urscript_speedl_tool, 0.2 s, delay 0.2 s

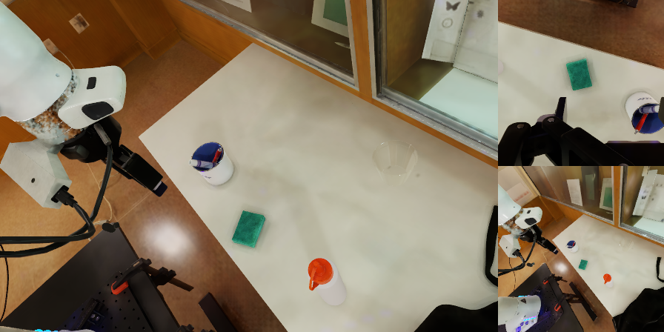R -323 389 288, -1 100 0, -81 -1 59, 88. Camera 730, -28 78 56, 94 34 0

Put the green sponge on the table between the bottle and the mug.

speedl(in_tool([-0.002, 0.001, -0.001, 0.00, 0.00, 0.00]), a=5)
rq_move(0)
